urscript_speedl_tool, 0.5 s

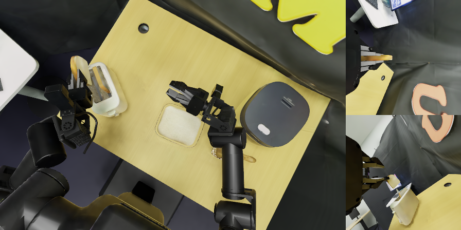R -1 685 149, -88 0 48, -29 80 -53, 31. L -322 662 190, -20 37 91, 98 3 20, 13. Camera 1029, 0 100 8, 100 0 0

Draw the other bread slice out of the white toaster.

speedl(in_tool([0.000, 0.000, 0.000, 0.00, 0.00, 0.00]), a=5) # right
rq_move(179) # right
speedl(in_tool([-0.002, 0.139, -0.042, -1.11, 0.69, 0.85]), a=5) # left
rq_move(228) # left
